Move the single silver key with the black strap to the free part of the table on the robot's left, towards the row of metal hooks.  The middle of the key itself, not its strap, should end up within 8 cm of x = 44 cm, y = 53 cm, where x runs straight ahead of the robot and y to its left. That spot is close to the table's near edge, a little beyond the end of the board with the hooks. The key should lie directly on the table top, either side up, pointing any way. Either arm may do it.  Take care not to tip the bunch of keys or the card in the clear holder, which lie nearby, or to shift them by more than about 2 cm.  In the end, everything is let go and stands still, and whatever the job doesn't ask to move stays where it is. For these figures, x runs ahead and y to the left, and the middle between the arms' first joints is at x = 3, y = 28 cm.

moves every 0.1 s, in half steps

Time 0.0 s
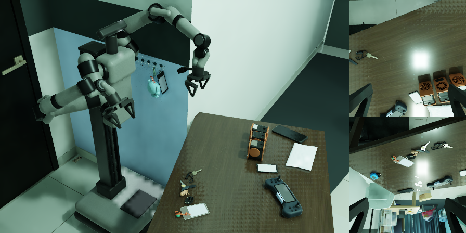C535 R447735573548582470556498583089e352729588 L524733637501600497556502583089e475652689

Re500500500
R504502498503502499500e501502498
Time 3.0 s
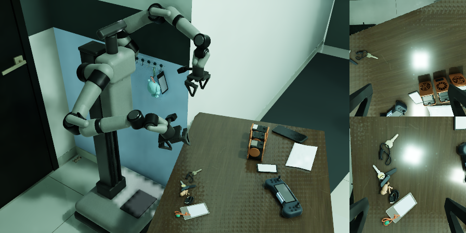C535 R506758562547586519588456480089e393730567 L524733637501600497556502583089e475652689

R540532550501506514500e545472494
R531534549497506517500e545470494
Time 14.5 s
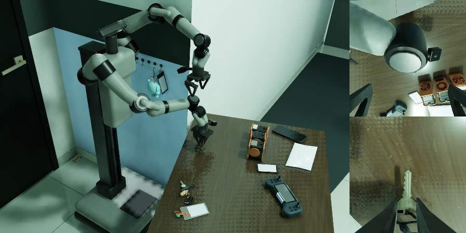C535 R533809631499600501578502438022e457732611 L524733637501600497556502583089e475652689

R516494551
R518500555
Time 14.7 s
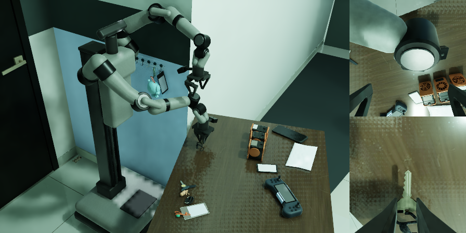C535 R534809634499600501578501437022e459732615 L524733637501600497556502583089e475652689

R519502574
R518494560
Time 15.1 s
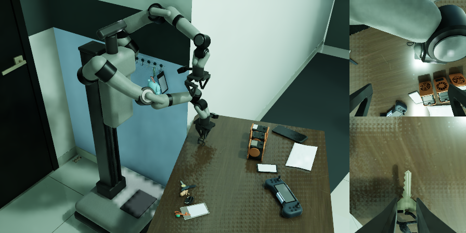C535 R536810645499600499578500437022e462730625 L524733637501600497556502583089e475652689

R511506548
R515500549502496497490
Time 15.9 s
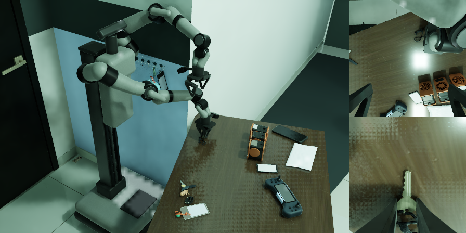C535 R538814652500600498578499437022e464730636 L524733637501600497556502583089e475652689

R502500508503498499522
R503500507501498498516
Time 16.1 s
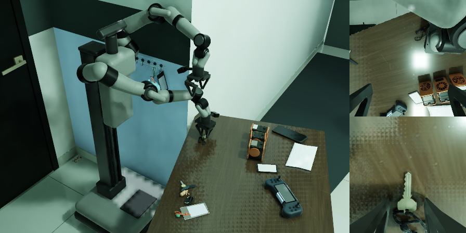C535 R538814654500600500578500437041e464730636 L524733637501600497556502583089e475652689

R503502502
R503500502
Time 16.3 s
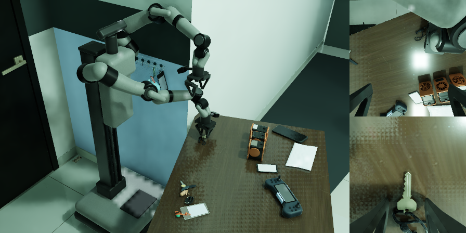C535 R538814653500600500578500437042e464730636 L524733637501600497556502583089e475652689

hold
hold
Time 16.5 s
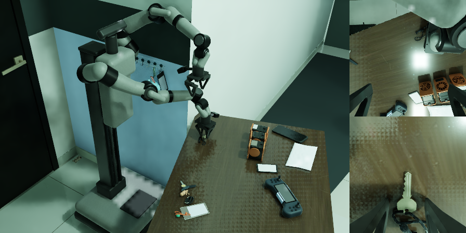C535 R538814653500600500578500437042e464730636 L524733637501600497556502583089e475652689

R501486503
R502472501
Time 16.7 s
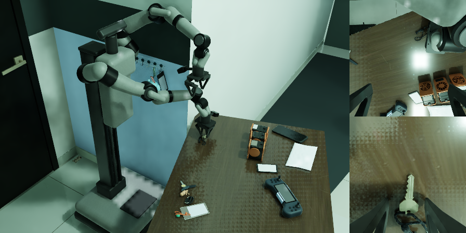C535 R539812655501600500579500439042e463731635 L524733637501600497556502583089e475652689

R500458496
R499454490
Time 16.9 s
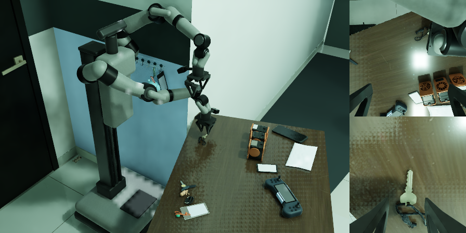C535 R539808655501600501579500439042e463731633 L524733637501600497556502583089e475652689

R496474491
R499492490
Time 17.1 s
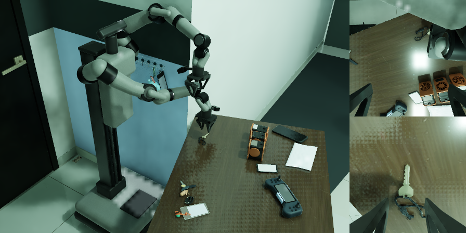C535 R540805655502600500579499439042e463730632 L524733637501600497556502583089e475652689

R496504495
R495504497
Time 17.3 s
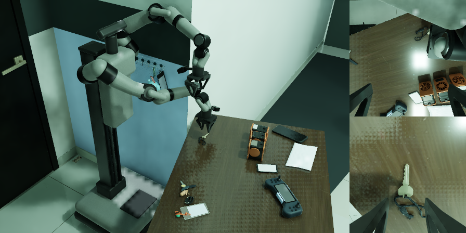C535 R539805654502600500579499439042e463730632 L524733637501600497556502583089e475652689

R497502498
hold
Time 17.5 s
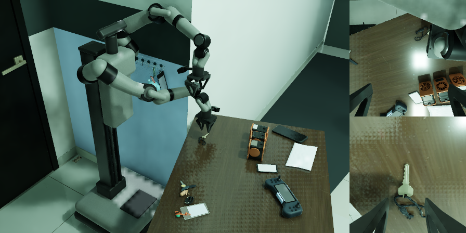C535 R539805654502600500579499439042e463730632 L524733637501600497556502583089e475652689

hold
hold
hold
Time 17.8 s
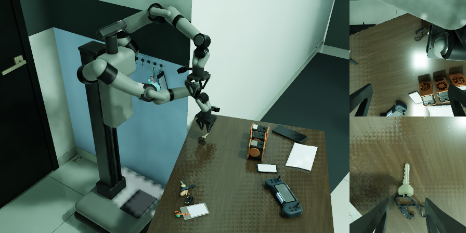C535 R539805654501600500579499438042e463730632 L524733637501600497556502583089e475652689

hold
hold
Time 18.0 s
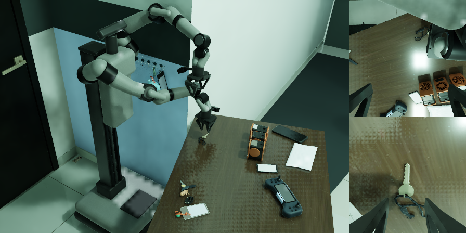C535 R539805654501600500579499438042e463730632 L524733637501600497556502583089e475652689

hold
hold
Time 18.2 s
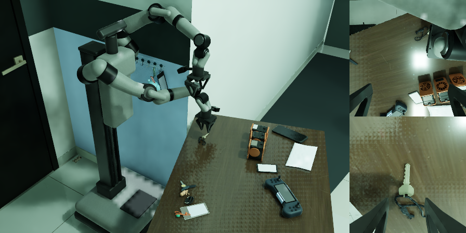C535 R539805654501600500579499438042e463730632 L524733637501600497556502583089e475652689

hold
hold
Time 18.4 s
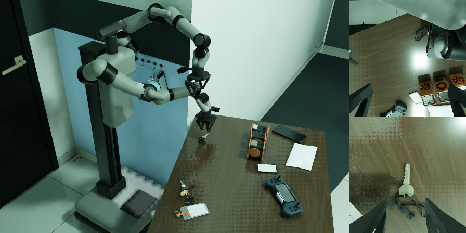C535 R539805654501600500579499438042e463730632 L524733637501600497556502583089e475652689

hold
hold
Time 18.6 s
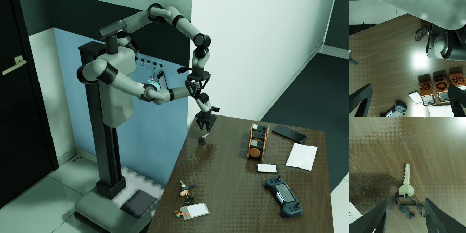C535 R539805654501600500579499438042e463730632 L524733637501600497556502583089e475652689

done
